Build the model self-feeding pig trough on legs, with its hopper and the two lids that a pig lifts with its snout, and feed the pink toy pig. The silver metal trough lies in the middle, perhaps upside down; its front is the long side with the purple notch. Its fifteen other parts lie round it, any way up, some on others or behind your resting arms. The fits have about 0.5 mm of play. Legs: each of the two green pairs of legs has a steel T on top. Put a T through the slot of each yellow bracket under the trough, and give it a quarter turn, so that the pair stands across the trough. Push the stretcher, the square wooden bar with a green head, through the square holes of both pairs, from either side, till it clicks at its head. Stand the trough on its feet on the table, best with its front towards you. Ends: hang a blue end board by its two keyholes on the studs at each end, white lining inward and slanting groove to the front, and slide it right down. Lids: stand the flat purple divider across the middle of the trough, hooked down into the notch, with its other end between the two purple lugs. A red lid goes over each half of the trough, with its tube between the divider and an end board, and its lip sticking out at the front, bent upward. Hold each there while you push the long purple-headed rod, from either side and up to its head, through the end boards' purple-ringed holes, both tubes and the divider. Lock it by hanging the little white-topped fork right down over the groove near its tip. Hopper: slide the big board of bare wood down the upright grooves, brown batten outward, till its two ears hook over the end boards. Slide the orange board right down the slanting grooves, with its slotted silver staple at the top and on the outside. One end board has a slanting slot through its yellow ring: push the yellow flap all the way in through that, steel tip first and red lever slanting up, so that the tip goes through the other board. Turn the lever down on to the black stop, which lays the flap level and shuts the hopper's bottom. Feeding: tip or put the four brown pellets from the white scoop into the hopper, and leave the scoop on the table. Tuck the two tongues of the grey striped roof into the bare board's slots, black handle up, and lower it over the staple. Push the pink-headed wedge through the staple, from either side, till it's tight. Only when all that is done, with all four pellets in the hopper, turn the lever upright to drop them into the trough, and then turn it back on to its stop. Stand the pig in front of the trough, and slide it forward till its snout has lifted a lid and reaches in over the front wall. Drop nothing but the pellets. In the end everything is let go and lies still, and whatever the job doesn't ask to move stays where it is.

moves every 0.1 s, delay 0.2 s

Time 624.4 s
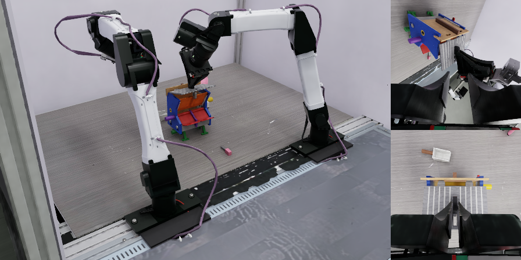C530 R497639566466573559586500550008 L471627560564560548535421551035

hold
hold
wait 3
R497500502501500502493
R495500504502500502493
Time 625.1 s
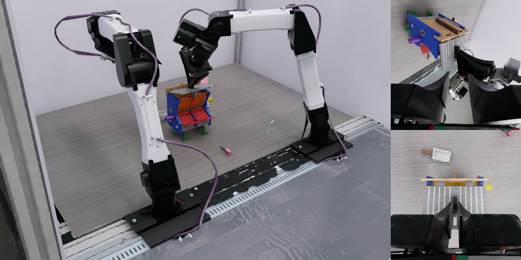C530 R497639566466573559586500550008 L471627560564560548535421551035

R495501506502500502493
R496503508
R497503507
R497503506
R498504504
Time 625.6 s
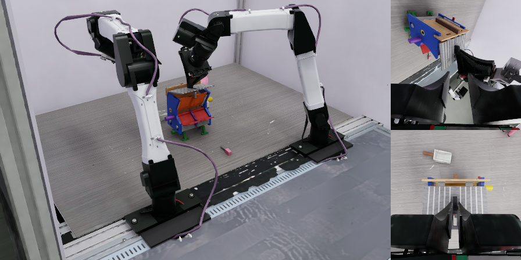C530 R496638567465572560587501550008 L471627560564560548535422551035

R498504504
R498504504
R498504503
R499503503
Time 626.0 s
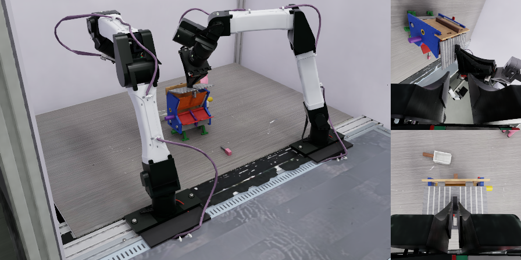C530 R496639568465572560587501550008 L471627560564560548535422551035

R500502502
hold
hold
hold
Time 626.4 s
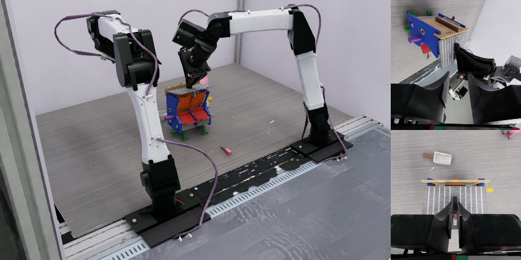C530 R496639568464571560586501550008 L471627560564560548535422551035

hold
R500497500499499499493
R499495499496499499493
R499496501496499499493
R498498503496500499493
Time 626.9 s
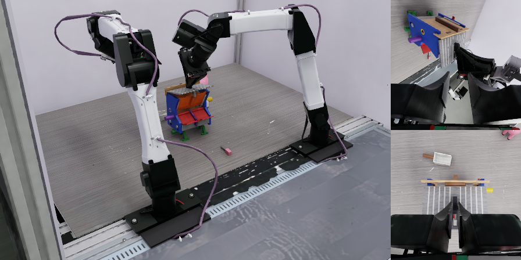C530 R496639568464571561586500551008 L471627560564560548535422551035

R498499502497500498493
R498499500497499498493
R499499498497499498493
R501498497497499499493
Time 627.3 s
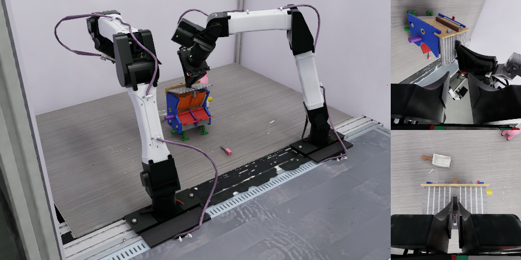C530 R495640570465572560587500550008 L471627560564560548535422551035

R501497496497499499493
R501497496497499499493
R501497496497499499493
R501497496
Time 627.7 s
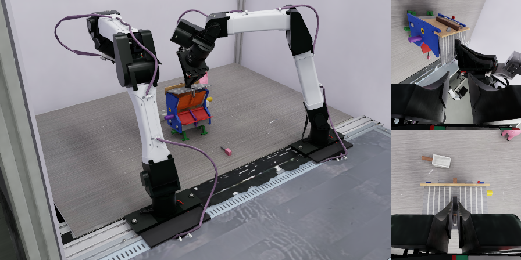C530 R495640571465572560587500550008 L471627560564560548535422551035

R502498497
R501499498
R501500498
hold
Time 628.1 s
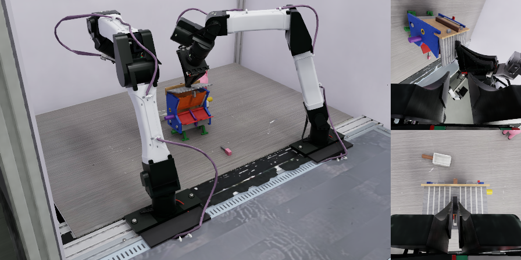C530 R495639570466573559586500550008 L471627560564560548535422551035

hold
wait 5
R498499500504500503493
R496498501508501506493
R497499500510501508493
